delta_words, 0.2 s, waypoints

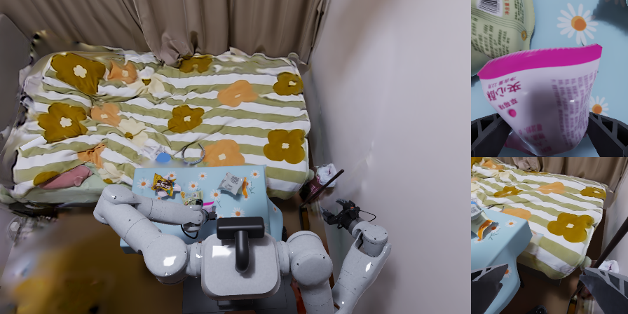R 432 1142 375, -33 58 74, 92 2 39, 79. L -127 1343 381, 12 95 30, 99 -13 2, 64. Camera 1383, 2 88 47, 100 -2 0

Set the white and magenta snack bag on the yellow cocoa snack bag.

L right 1 up 15 near 1 tipaway 0 close 3
